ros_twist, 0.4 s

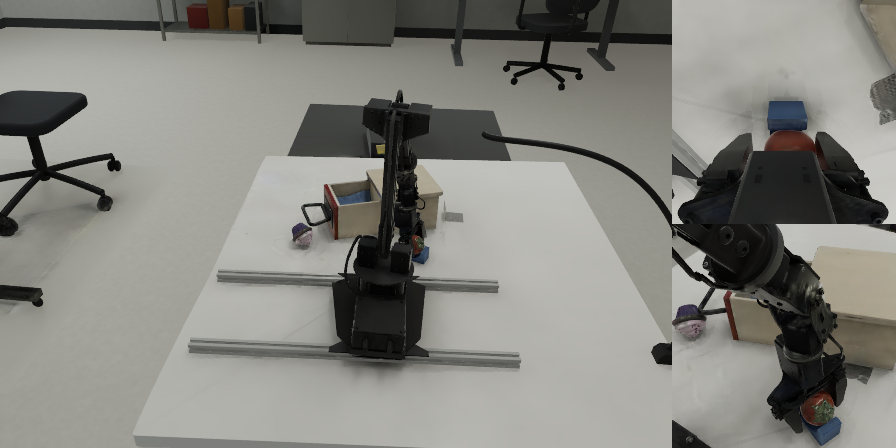R 184 -61 36, -4 -16 -99, 93 -37 3, 50. Camera -868 -6 725, 85 9 -52, 11 -99 0

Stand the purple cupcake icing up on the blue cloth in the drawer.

twist: {linear: {x: 0.020, y: 0.084, z: 0.056}, angular: {x: 0.08, y: -0.39, z: -0.26}}
gripper: {position: 0.051}
